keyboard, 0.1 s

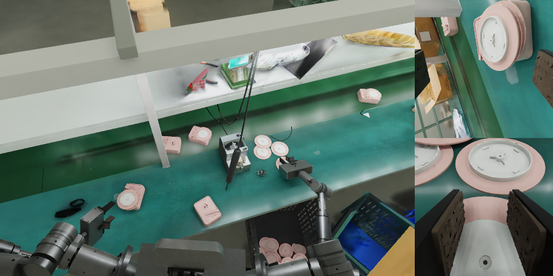R 446 1238 709, -22 55 81, 97 0 26, 30. L -440 1120 368, 32 55 77, -21 84 -51, 77. Camera 1263, 0 82 57, 100 0 0

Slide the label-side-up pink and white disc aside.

R> d2 s6
